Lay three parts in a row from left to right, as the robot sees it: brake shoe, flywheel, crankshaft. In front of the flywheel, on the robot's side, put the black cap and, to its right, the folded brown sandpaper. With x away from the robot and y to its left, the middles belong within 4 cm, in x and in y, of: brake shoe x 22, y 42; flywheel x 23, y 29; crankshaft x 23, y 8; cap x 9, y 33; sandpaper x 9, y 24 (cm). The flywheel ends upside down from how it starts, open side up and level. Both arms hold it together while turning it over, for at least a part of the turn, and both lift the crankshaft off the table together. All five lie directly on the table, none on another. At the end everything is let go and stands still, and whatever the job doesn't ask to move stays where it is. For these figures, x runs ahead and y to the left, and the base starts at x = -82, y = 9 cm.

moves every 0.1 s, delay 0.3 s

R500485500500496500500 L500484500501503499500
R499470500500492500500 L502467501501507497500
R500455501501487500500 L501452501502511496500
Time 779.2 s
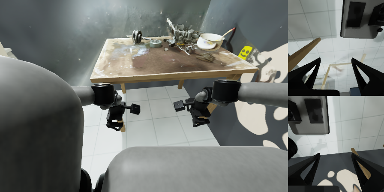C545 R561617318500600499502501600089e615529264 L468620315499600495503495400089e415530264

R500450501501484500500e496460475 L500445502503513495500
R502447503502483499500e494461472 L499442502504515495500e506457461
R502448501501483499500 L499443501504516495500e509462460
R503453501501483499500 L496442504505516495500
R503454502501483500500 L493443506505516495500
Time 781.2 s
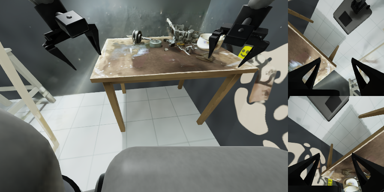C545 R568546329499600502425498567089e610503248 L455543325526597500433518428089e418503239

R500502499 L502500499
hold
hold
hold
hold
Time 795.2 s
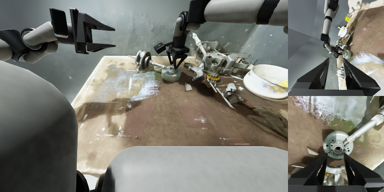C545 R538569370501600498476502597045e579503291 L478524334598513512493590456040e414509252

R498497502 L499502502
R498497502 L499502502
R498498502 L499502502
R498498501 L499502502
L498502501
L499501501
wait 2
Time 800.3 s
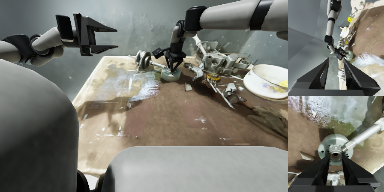C545 R536575371499600501474499597032e578504292 L480525335599506512499591458040e413511254

R507494481 L508498501503502491500
R504492482 L509499500503502491500
R501484485 L509499500503502491500
R500475488 L509498499503502492500
R499465491 L510498498503503491500
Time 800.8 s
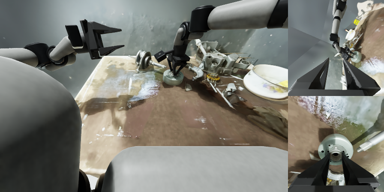C545 R538575362499600500474500597032e583501287 L483525338599491512513592462040e413516260

R497455494503501499490 L509498499503503491500
R495449495505499502490 L509499499502503491500
R493447494506497504490 L509498498503502492500
R496460497505498503490 L506498497502502495500
R495464497507494507490 L506498498502502494500e497517504
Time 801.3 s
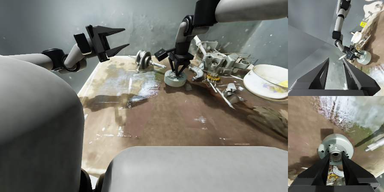C545 R537568354500600497474503596032e585496281 L486524339597476509526591466040e413522265

R493463494509489511490 L507497500502501492500e497522506
R493458494511488513490 L509501500501501491500
R494458497512489513490 L509503500501502492500
R496460497511489513490 L509499500502502492500
R494463496511488513490 L508496499503501492500e500528506
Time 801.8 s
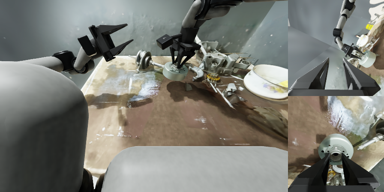C545 R534555348487599502461494592032e590493273 L489522338593464505536588470040e412529268

R494465496511488513490 L508497499502501493500e499531504
R494466496510488514490 L508503499500501494500
R494465497510489514490 L508503500500501495500
R493465497510489514490 L507499499501501495500
R491465496510488514490 L506495499502501495500e504527503
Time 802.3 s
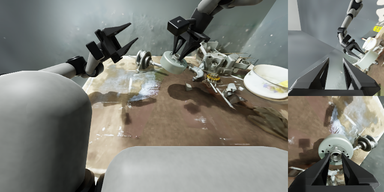C545 R530544344465593509445472579032e598494264 L493521339588452502547584473040e412541272

R490465496511488514490 L506496498502501496500e504530502
R490464497511488514490 L506501498500501497500
R490463498510488514490 L506501499500501498500
R488462499510489515490 L506498499
R487462498510489515490 L506498499e503514500
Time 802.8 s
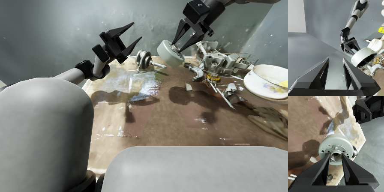C545 R526534341444582509438451561032e602497261 L495520339584445500553581475040e414551274

R485461497510488515490 L505499499e503515499
R484461499509489514490 L504499498
R487468500507493511490 L503500498
R488472499506494509490 L503498498
R488472499506495508490 L503498499
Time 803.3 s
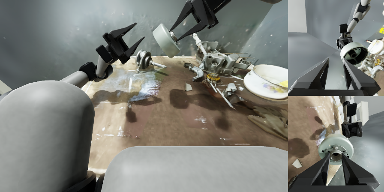C545 R521524339426568504439432541032e604500264 L497520339583444500554580474040e415556274

R489470501506496508490 L503498499
R490471499505496508490e500503507 L503498498e502507499
R492475499504497507490e500502504 L503499498e502508499
R494479499503499505490 L502499498
R494480498503499503490
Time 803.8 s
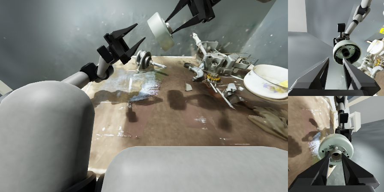C545 R517518339420560500442424531032e603501268 L498520339583444500554580474040e416557274

R493478499502500503490
R493477499503500503490
R494476499503500503490 L501500500
R494476500503500503490
R495477500503500503490
